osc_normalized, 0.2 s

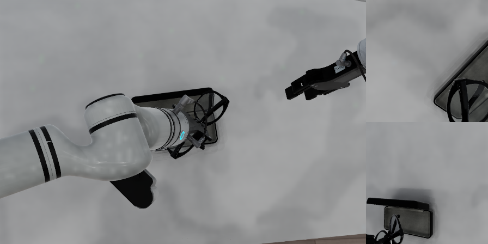R 371 -236 177, 0 53 -85, 0 -85 -53, 40. L 357 -51 125, 21 -34 -92, 81 58 -3, 6. Camera 150 12 924, 26 -5 -96, -17 -98 0

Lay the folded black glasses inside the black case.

[0.000, 0.000, 0.000, 0.000, 0.000, 0.000, -0.30, -0.009, 0.046, -0.027, 0.110, -0.096, -0.170, 1.00]
